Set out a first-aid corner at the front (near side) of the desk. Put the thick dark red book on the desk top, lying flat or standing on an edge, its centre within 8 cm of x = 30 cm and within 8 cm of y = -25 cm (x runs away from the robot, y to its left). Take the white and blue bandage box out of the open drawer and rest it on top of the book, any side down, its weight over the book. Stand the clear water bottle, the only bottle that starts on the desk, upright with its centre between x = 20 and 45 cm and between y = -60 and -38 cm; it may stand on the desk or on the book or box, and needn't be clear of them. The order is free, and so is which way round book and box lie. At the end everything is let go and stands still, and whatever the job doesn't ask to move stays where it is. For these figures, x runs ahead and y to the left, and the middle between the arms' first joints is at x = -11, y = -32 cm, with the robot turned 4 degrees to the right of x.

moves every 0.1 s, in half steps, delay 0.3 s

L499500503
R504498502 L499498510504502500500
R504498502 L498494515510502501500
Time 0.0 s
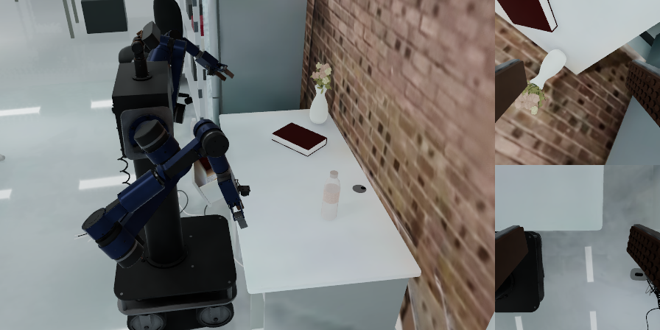C534 R495729516529595505514501401075 L476729775575566505452549573075

L494490522514504503500
L494486529517506506500
L493484535520508507500
L494480536525510506500
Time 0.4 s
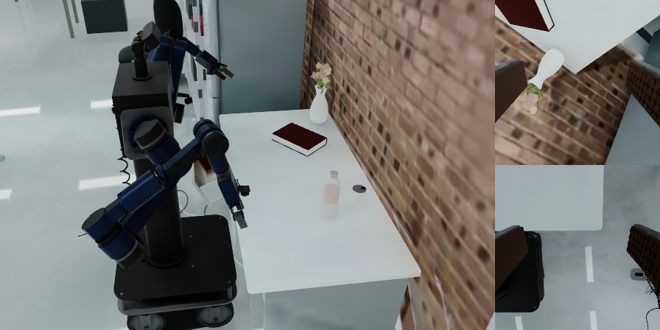C534 R495729516529595505514501401075 L475728777574567507452545575075

L492476537527512507500
L494472536528514509500
L494470536532516514500
L497466534533518516500
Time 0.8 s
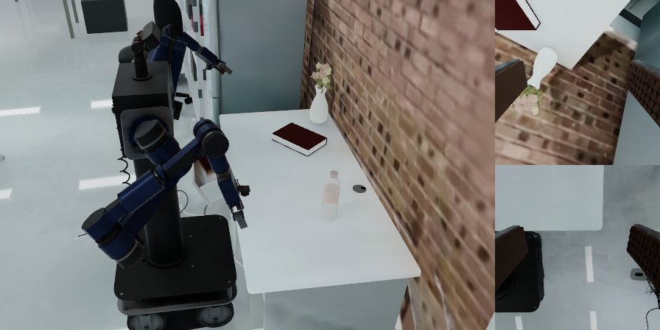C534 R495729516529595505514501401075 L474725783572569512455533583075

L500462528534520515500
L506460522534524515500
L509462515534526517500
L503472510533524524500
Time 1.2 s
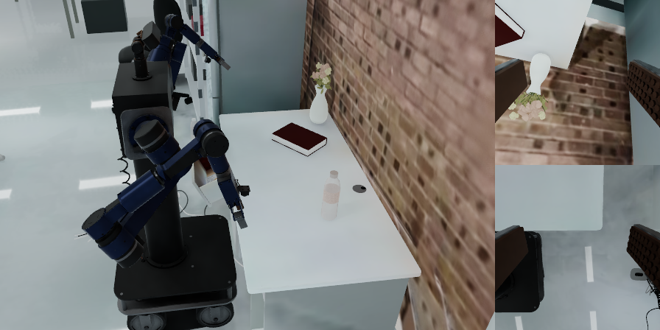C534 R495729516529595505514501401075 L472718790566572520466506594075

L511468498533528524500
L514474492531530526500
L517478485530530524500
L517482478530532527500
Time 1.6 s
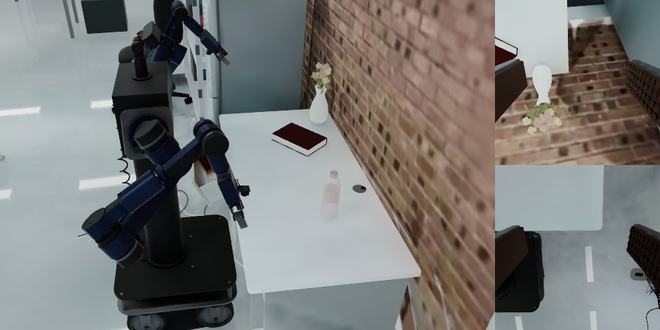C534 R495729516529595505514501401075 L474711793560576525485479597075

L519490473526532529500
L519496465526532529500
L514504461525530530500
L513508460521530527500
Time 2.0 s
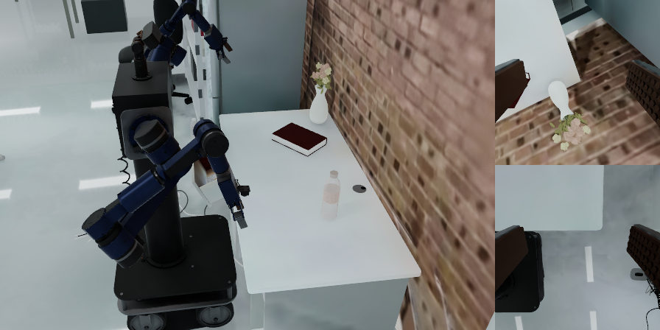C534 R495729516529595505514501401075 L477707788550581529513459590075

L512512458519530528500
L509516460516528528500
L506520459515526526500
L503520461513522522500
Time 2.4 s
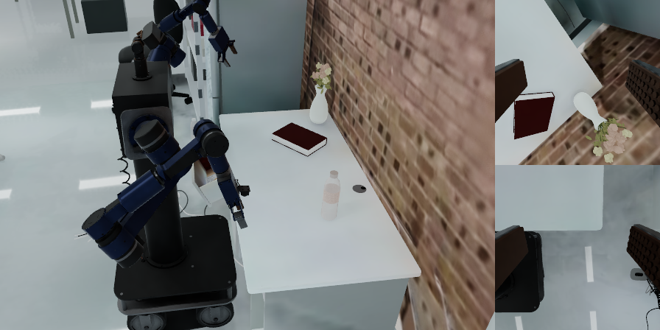C534 R495729516529595505514501401075 L479708781540586533539452579075

L499522463511522522500
L498520469510518520500
L498518473507516516500
L498514478505514513500
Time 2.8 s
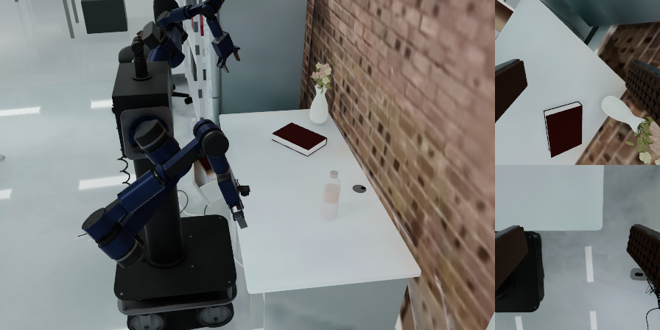C534 R495729516529595505514501401075 L480713771528589536564455562075

L500508484505508509500
L502504492503504505500
L503502498
hold
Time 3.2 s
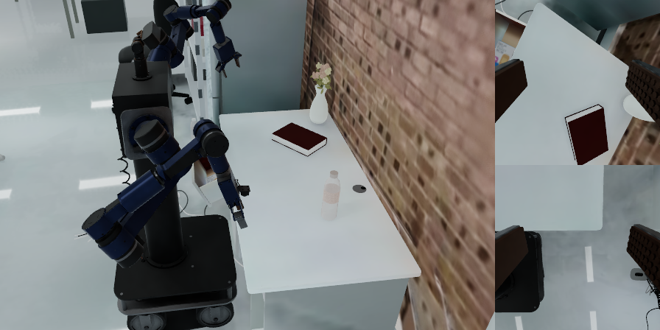C534 R495729516529595505514501401075 L478717766521590538575461553075

L503498501
L503498501
L504498500
hold
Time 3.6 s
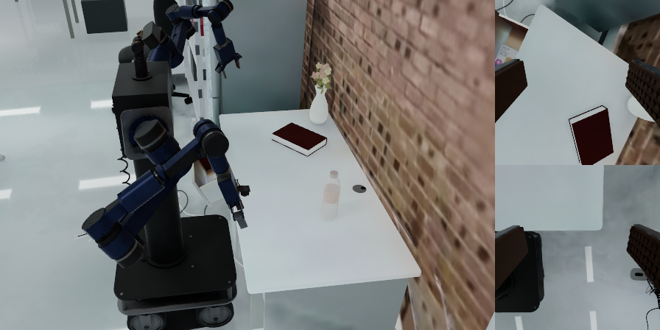C534 R495729516529595505514501401075 L478718765519590538576462552075

hold
L507498500502502499500
L524496502504508500500
L550496503508516502500
L574498500512522505500
L593502496516526507500
L610510490520532509500
L623522480521536511500
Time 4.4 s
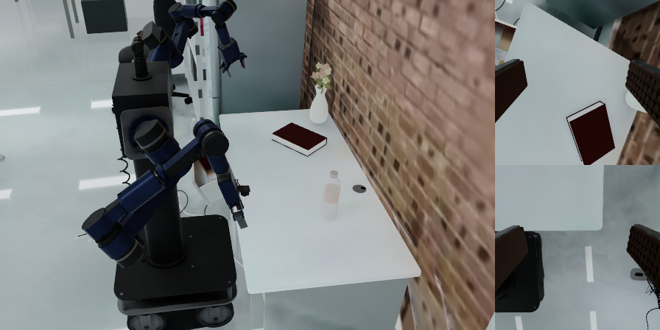C534 R495729516529595505514501401075 L486717765522589540581460543075

L630534469523540514500
L633546458525544515500
L629562442525546515500
L622578435526548517500
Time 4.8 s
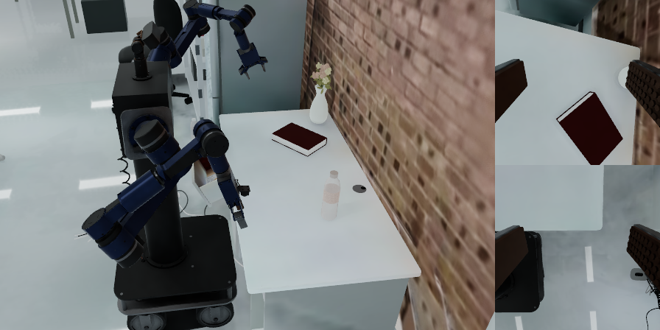C534 R495729516529595505514501401075 L512720763527584546591462515075

L608588427525546518500
L591596418525546518500
L574598417524544516500
L559592423520538514500
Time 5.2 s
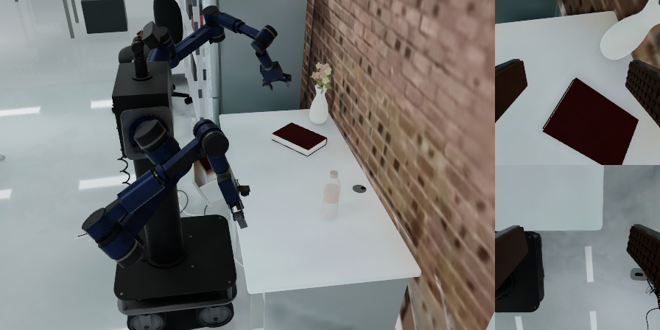C534 R495729516529595505514501401075 L540733751535578551593475474075

L544586425517534513500
L528572434514528512500
L515554451510520508500
L508532470505510504500
